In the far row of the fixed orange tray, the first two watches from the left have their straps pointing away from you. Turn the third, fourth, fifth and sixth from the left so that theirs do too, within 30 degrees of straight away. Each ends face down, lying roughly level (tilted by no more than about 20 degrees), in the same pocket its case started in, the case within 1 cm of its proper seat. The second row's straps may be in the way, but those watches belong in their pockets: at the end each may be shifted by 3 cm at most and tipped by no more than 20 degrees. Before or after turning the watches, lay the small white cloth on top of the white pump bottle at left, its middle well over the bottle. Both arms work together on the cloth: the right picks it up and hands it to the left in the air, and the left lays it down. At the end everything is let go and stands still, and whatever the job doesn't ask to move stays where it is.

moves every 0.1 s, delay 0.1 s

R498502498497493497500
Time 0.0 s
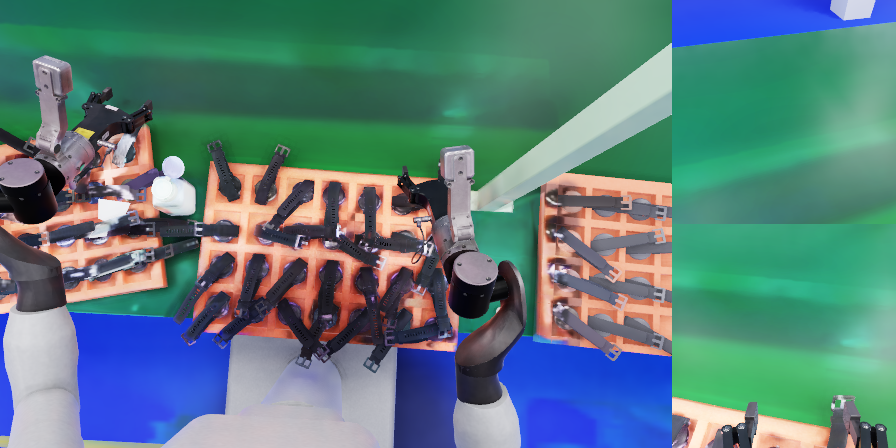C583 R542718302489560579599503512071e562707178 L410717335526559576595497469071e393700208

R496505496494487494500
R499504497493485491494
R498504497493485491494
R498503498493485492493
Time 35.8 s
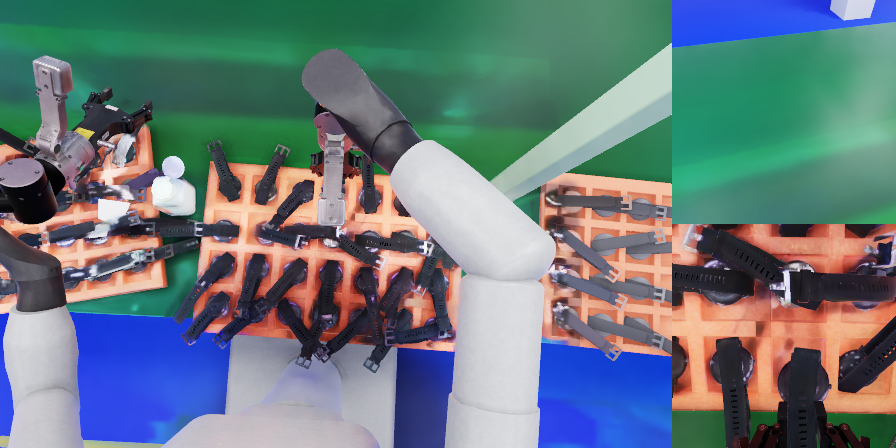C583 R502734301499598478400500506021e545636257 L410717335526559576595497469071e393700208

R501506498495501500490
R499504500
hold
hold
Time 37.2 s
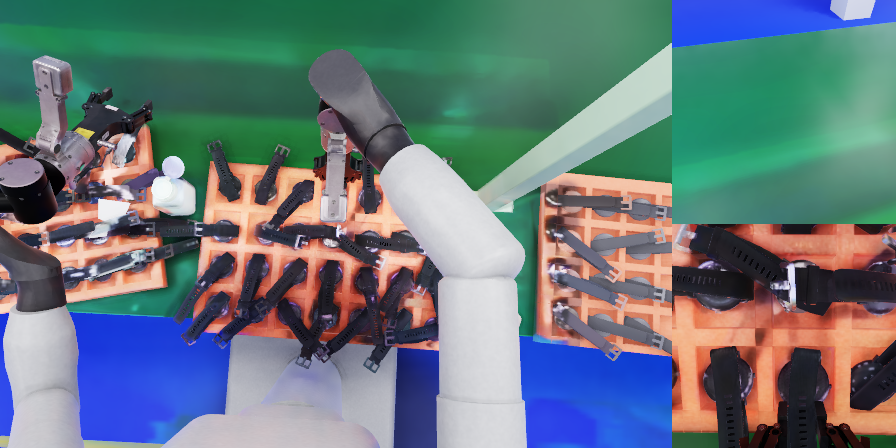C583 R503741300498596473400500506021e540644257 L410717335526559576595497469071e393700208

R499505500
R500503500
hold
hold
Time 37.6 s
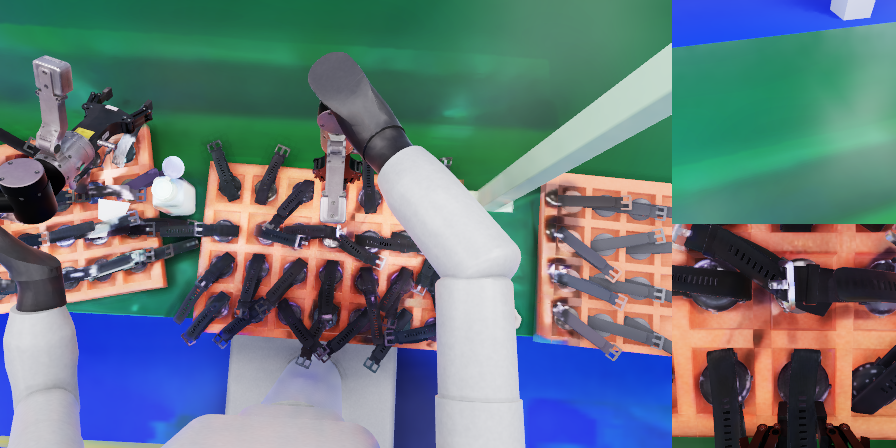C583 R503743300498596473400500506021e540646257 L410717335526559576595497469071e393700208

hold
R500500500500500500519
R500500500500500500519
R500500500500500500516
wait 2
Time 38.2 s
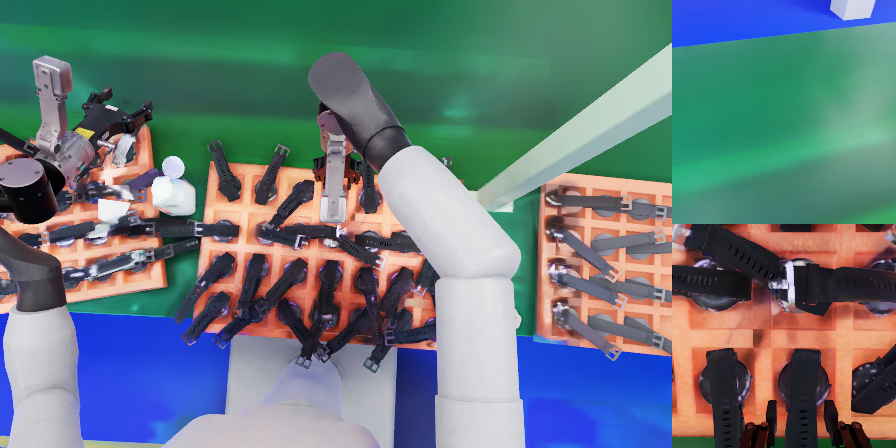C583 R503743300498596473400500506039e540645257 L410717335526559576595497469071e393700208

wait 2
R500487500
R499473500
R492472500501507500500
R485478498501513500500
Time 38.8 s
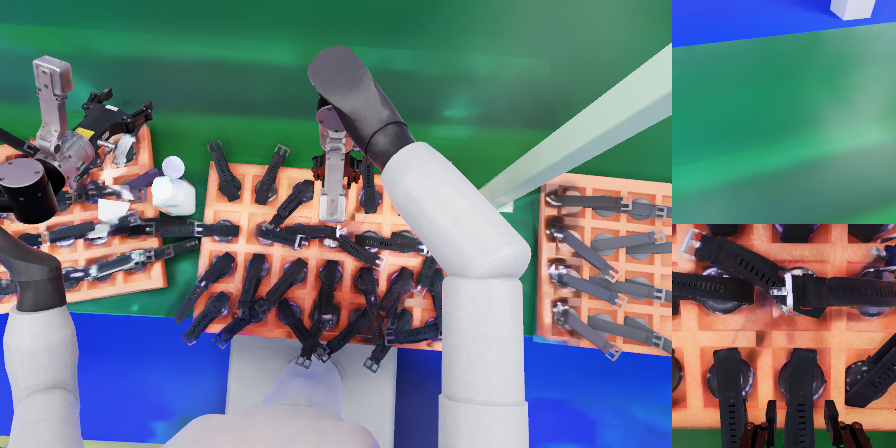C583 R502737299498596473400500509039e542641257 L410717335526559576595497469071e393700208

R482487494500515500500
R481493494501515500500
R481498493501515500500
R480499493501516500500
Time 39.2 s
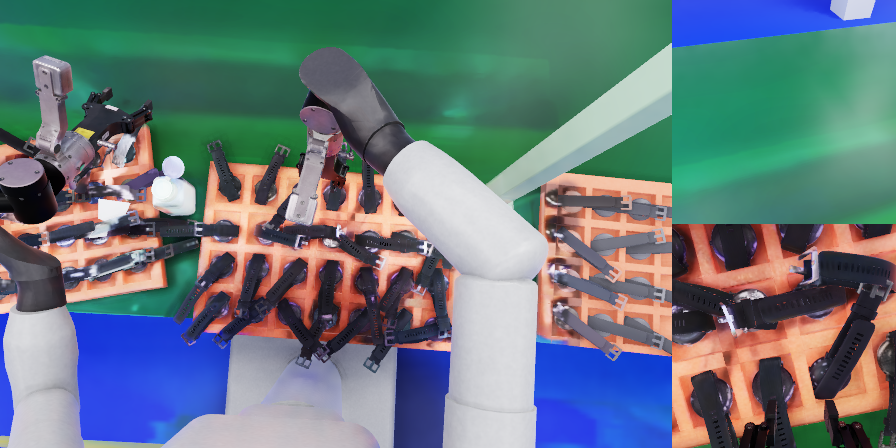C583 R495733297492596475405500531039e544636257 L410717335526559576595497469071e393700208

R482501494501515500500
R484501495500512500500
R487500495500509500500
R490502496500507500500
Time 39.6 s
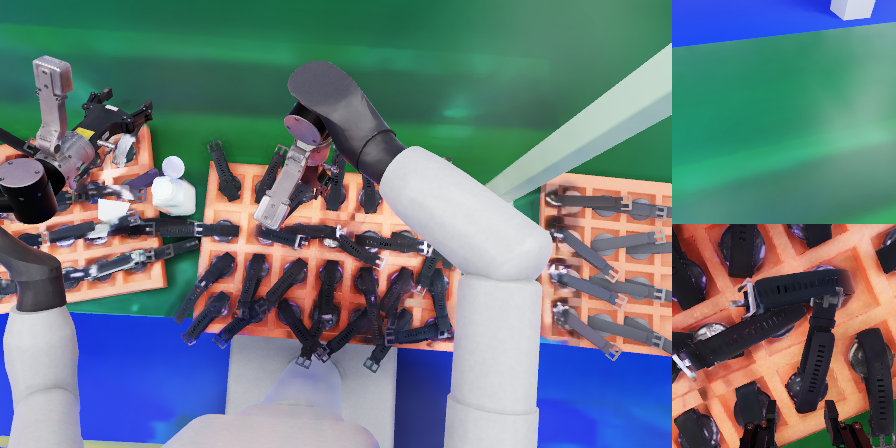C583 R488733295488597478413500550039e544635257 L410717335526559576595497469071e393700208

R492503497500505500500
R493504498500504500500
R493505496500504500500
R493505496500504500500
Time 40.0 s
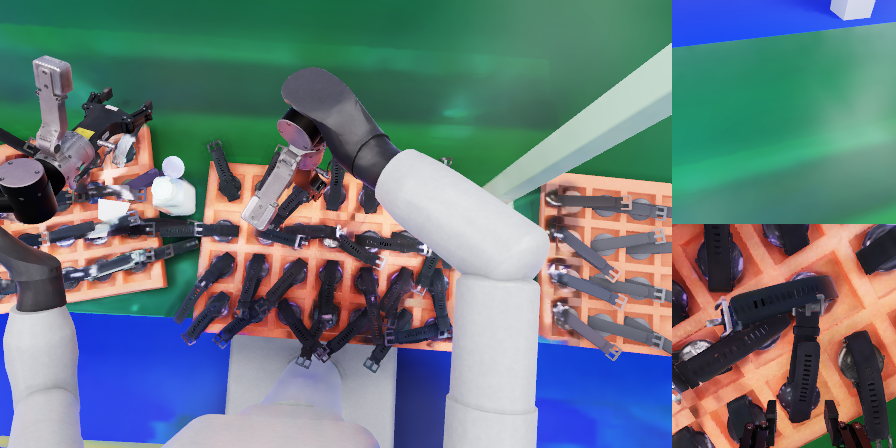C583 R485735295486597480418500557039e544635257 L410717335526559576595497469071e393700208

R494505496500504501500
R496503497
R499501498
hold
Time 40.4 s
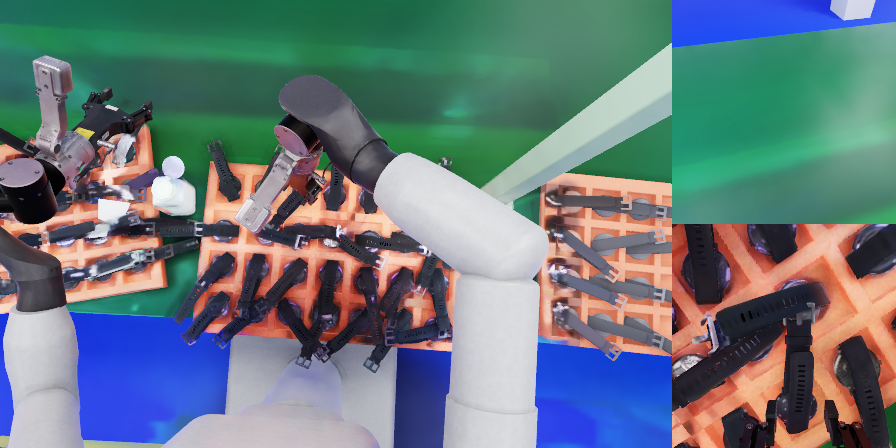C583 R483736294485597481420499560039e544636257 L410717335526559576595497469071e393700208

hold
R498506499
R498510499
R499512499
R500508499
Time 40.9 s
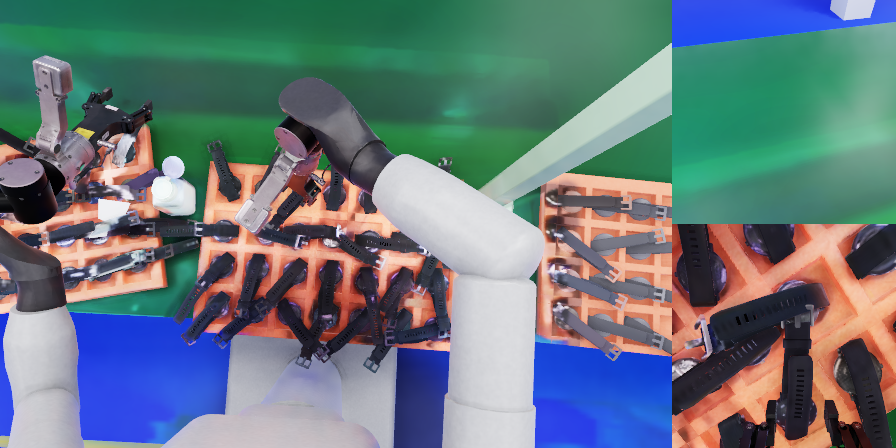C583 R483738294484597481420499560039e543637257 L410717335526559576595497469071e393700208

R500507499
R500507500
R500508500
R500506500
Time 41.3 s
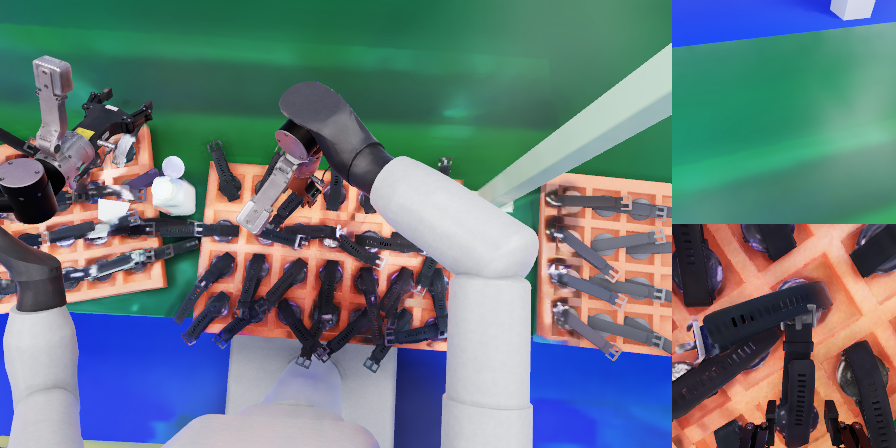C583 R483741294484597481420499560039e543639258 L410717335526559576595497469071e393700208

R500505499
R500505499
R500504500500500499460
R500502500500500499460
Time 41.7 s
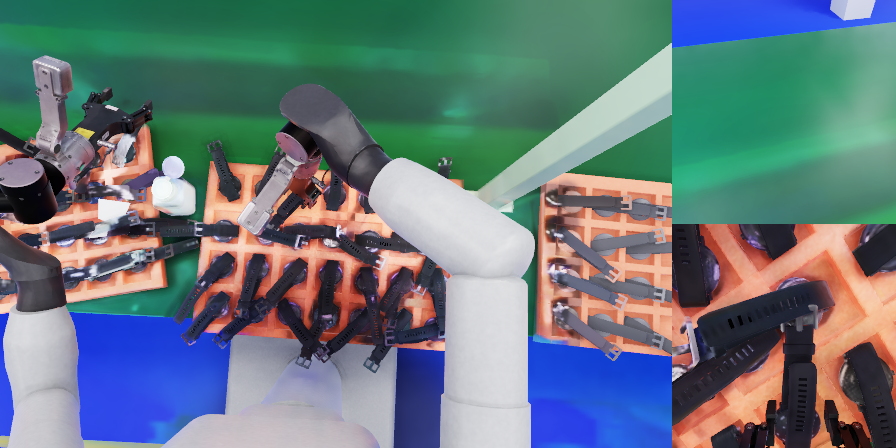C583 R483743294484597481420499560033e542640258 L410717335526559576595497469071e393700208

R500500499500499500474
R501500499499499500482
R501500499499500500482
R500500500500500500482
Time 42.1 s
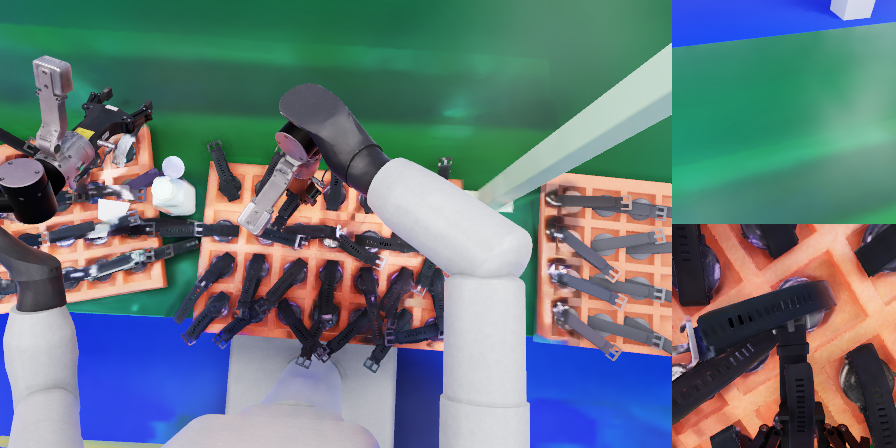C583 R483743294485597480420500560019e542641258 L410717335526559576595497469071e393700208

hold
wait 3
R500496499504500496490
R500491499509500493490
R499488500511499492490
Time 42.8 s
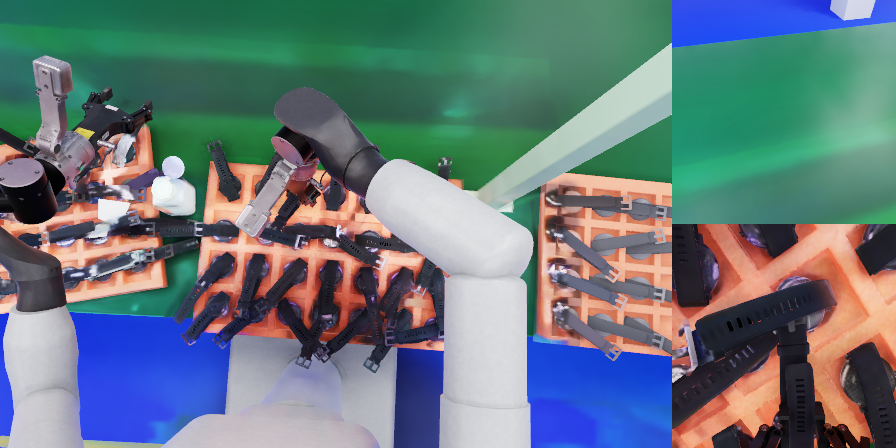C583 R483743293488598484420500560019e542639258 L410717335526559576595497469071e393700208

R500488501510500492490
R505492509507500495490e503497500
R510495517504499498490e507506500
R513498521
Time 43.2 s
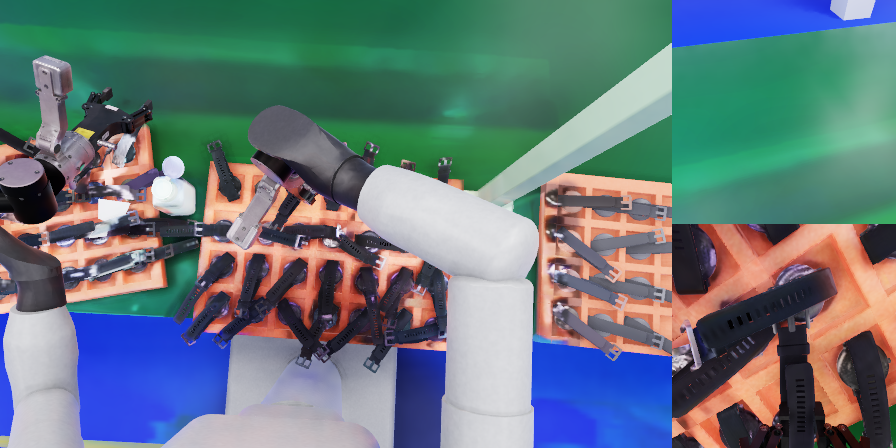C583 R484739296497600497420500560019e541633257 L410717335526559576595497469071e393700208

R514498523
R511489517501505499490
R506480508502509498490
R502473505502509498490
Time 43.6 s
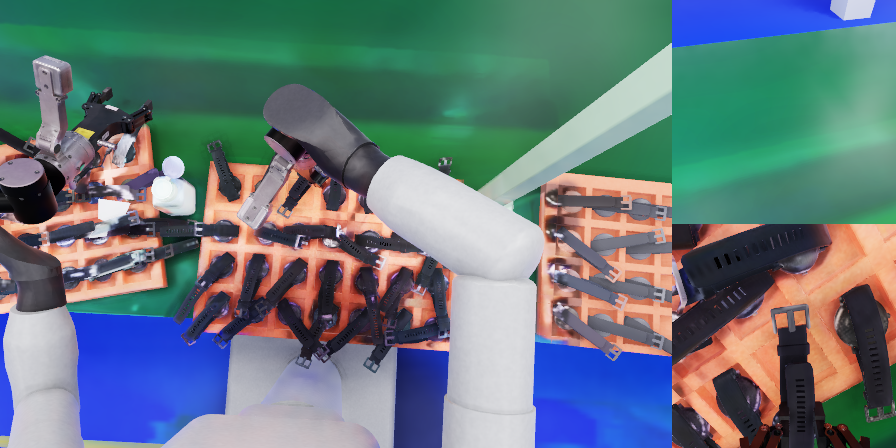C583 R489737303498600498423500563019e543634257 L410717335526559576595497469071e393700208

R502472506502509498490
R501483505502524499490
R500494502501539500490
R500499500500542500490
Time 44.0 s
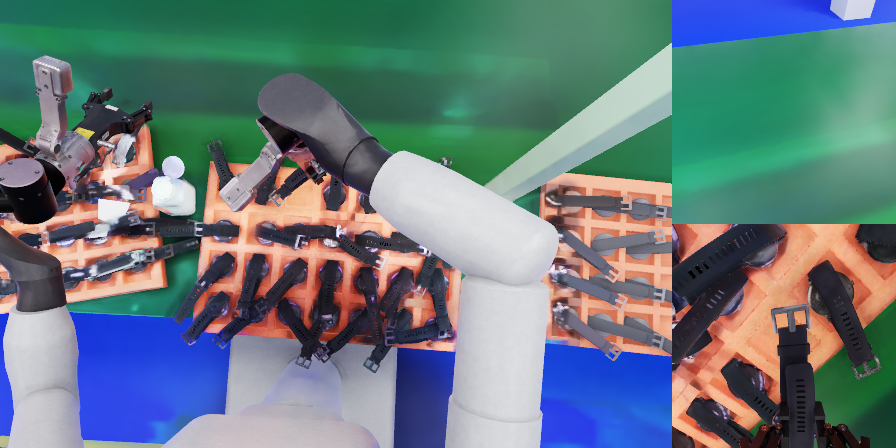C583 R489729304500600500438500579019e544629257 L410717335526559576595497469071e393700208

R500500499500542500490
R499500499500543500490e508520501
R499500499499543501490e509526500
R497501498499543502490
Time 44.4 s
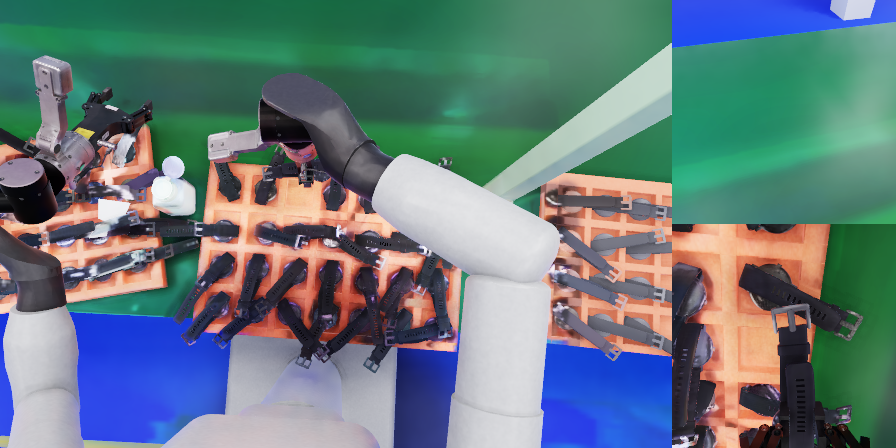C583 R490728304501600501507499600019e546634257 L410717335526559576595497469071e393700208

R499501499500543501490
R499501499500543500490
R505498504501552497490e482466499
R508500503502552498490e489469499
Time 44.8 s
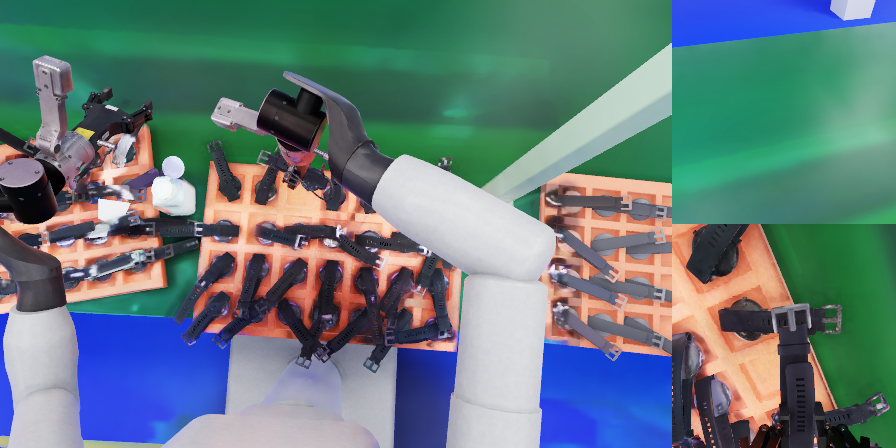C583 R487729303497600499545502589019e547637257 L410717335526559576595497469071e393700208

R510502501504551498490e496475498
R513504498505549497490e526533497
R515506494505547497490e536579490
R513509485502545499490e536586487
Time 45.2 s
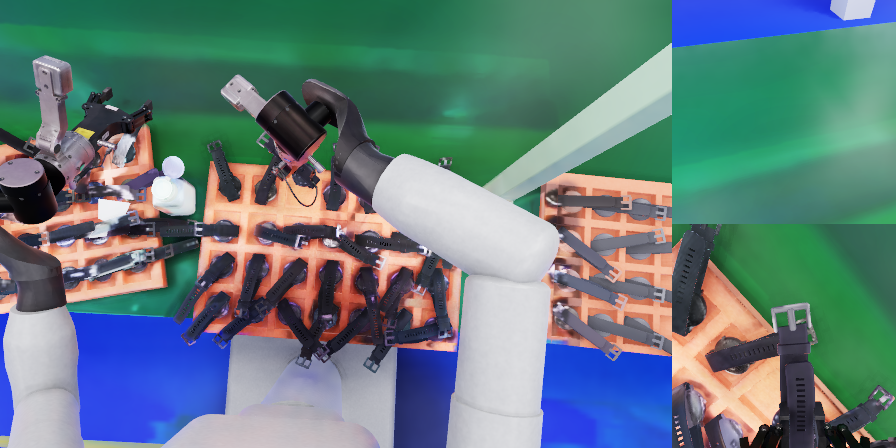C583 R484729307494599509573499568019e547636257 L410717335526559576595497469071e393700208

R515510480501544500490e531574486
R517510480501541500490e525557486
R515511480501536501490e518539488
R503511484501524502490
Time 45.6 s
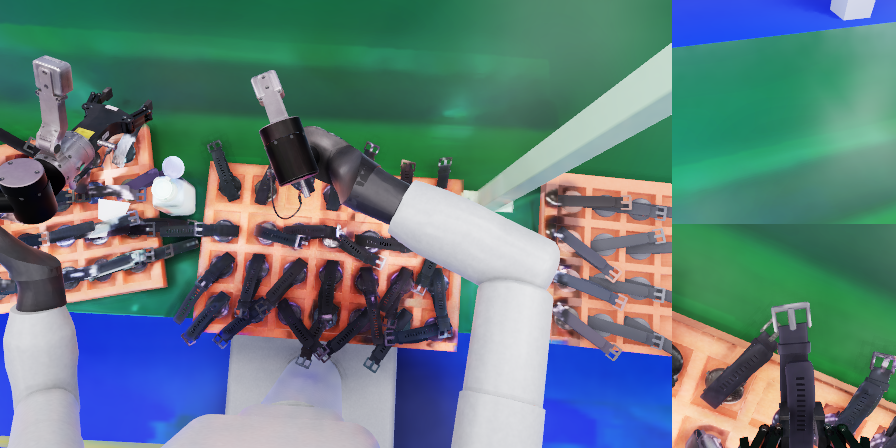C583 R486732304498598517596497529019e555653254 L410717335526559576595497469071e393700208

R496507492503516502490
R497504496503509502490
R497504496503509502490
R498505497504514502490
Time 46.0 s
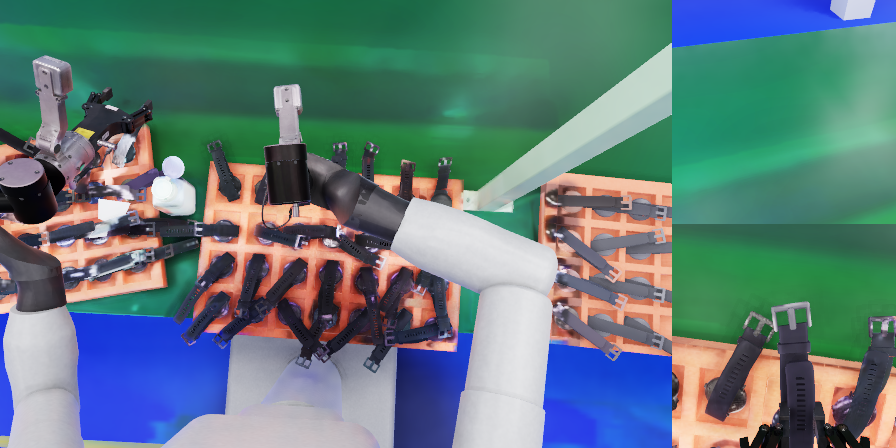C583 R486735301500598522600499506019e557659252 L410717335526559576595497469071e393700208

R498504496503509501490
R498502497
hold
hold
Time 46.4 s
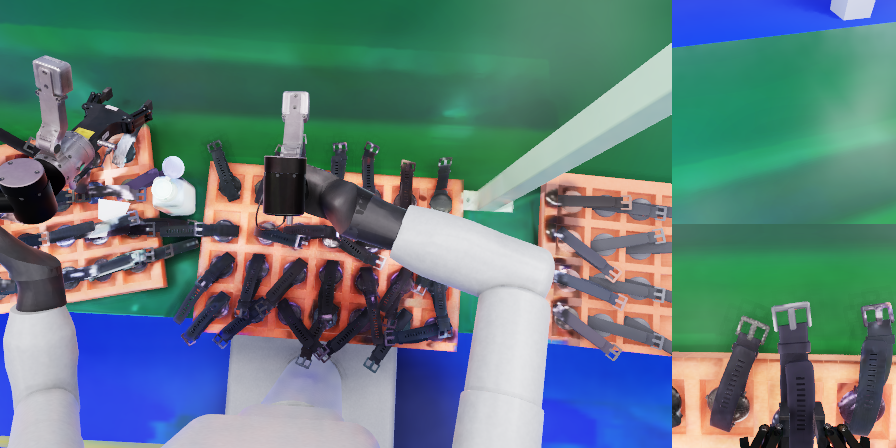C583 R486736300501597525600500495018e557661252 L410717335526559576595497469071e393700208

hold
R500506500
R500511501
R501512500
R500508500
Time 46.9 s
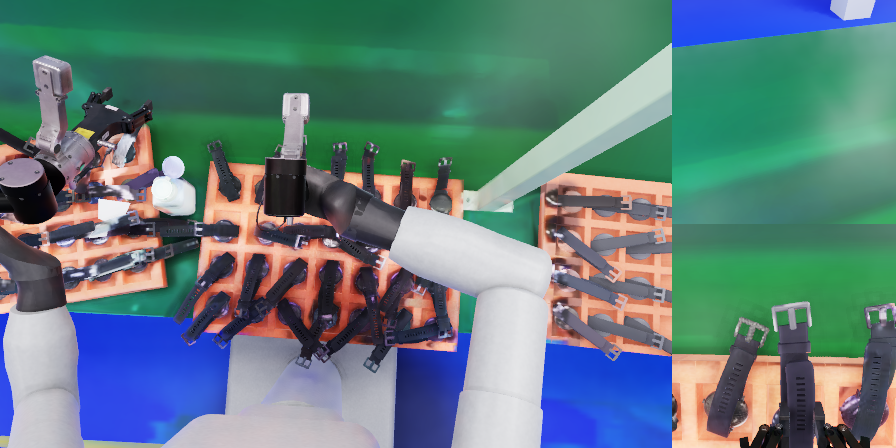C583 R486738300501597525600500495018e557662251 L410717335526559576595497469071e393700208

R500506500
R500507500
R500508500
R500506500
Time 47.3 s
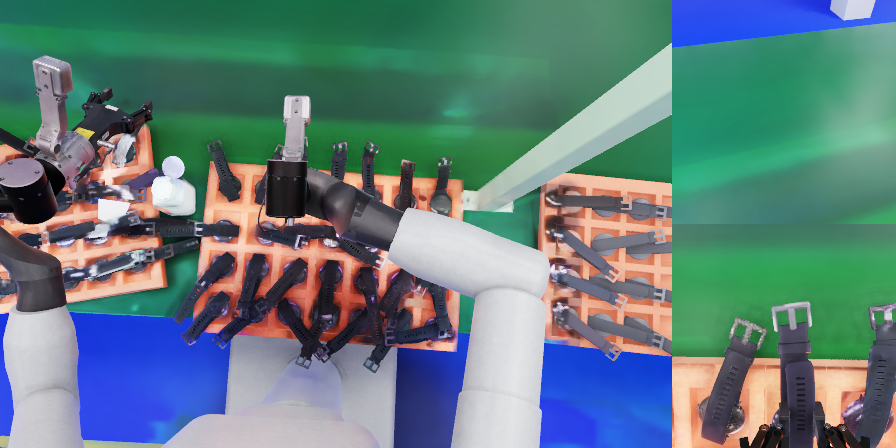C583 R486741300501597525600500495018e556663251 L410717335526559576595497469071e393700208

R499505500
R499505500e498508497
R500504500e499507497
R500502499
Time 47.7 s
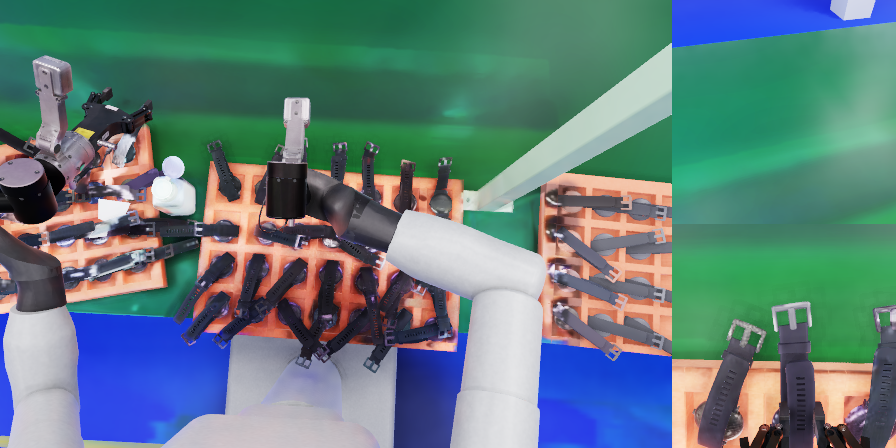C583 R486743300501597525600500496018e556665251 L410717335526559576595497469071e393700208

hold
hold
R500500501500500500522
R500500501500500500522
R500500500500500500518
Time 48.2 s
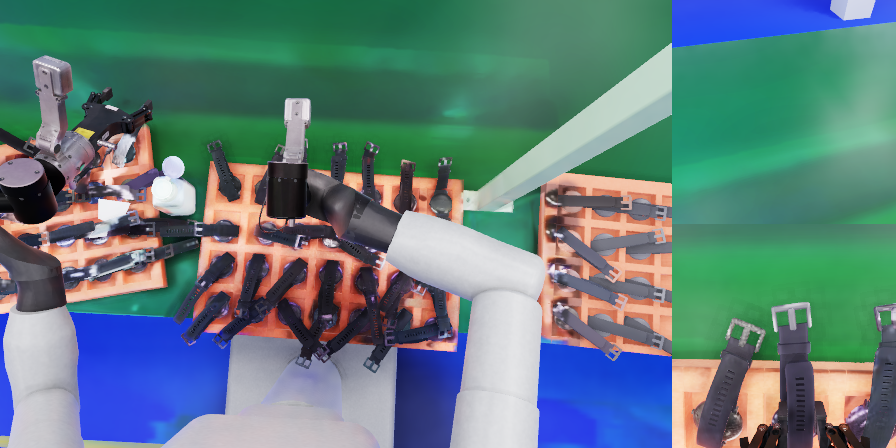C583 R486743300501597525600500495028e556665250 L410717335526559576595497469071e393700208

hold
hold
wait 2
R499486500502492500500
R499471500504485501500
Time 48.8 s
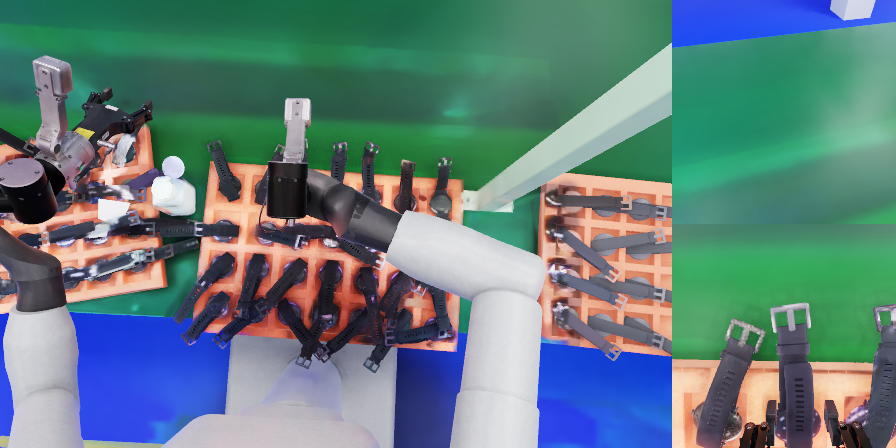C583 R486743300501597525600500498039e557665250 L410717335526559576595497469071e393700208

R506465500504483501500
R511466498504482500500
R519473492503484500500
R526479487501487499500
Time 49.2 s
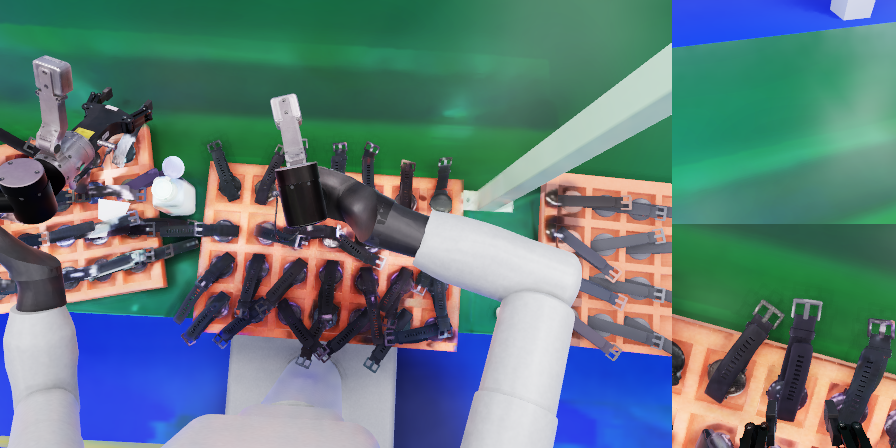C583 R488731298493596529597500523039e566658250 L410717335526559576595497469071e393700208

R524486489500491499500
R523489488500492499500
R528491484499492499500e528480487
R528492485499493499500e527478487
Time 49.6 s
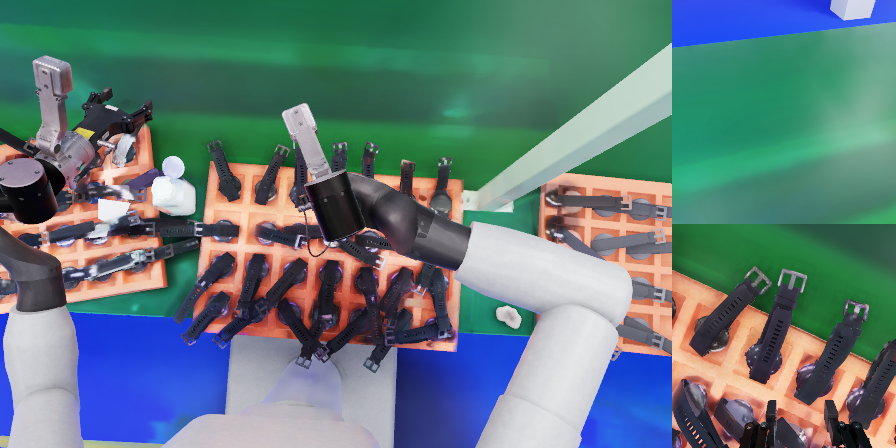C583 R498725292490596527593499538039e578653245 L410717335526559576595497469071e393700208

R531493485499493498500
R531495483499493498500
R530496484499494498500
R530496483498494498500
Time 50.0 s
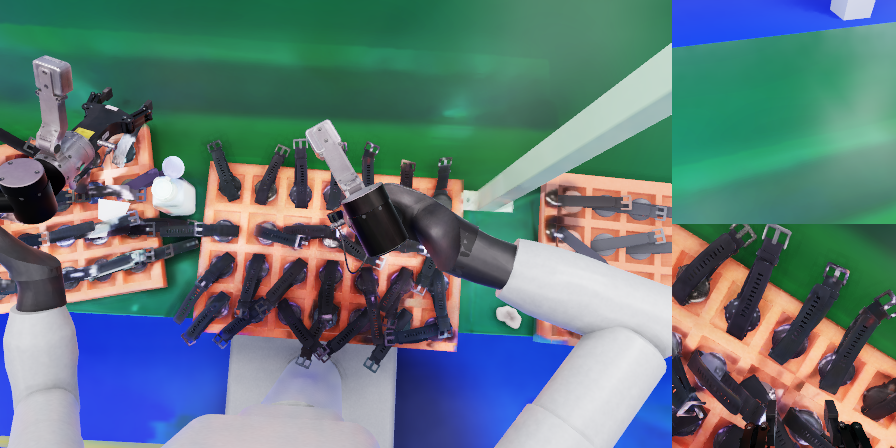C583 R508723286489596524589498546039e588648239 L410717335526559576595497469071e393700208

R531496482498494498500e523486478
R530496483498494498500e521486477
R531496483498494498500
R532497483498495498500
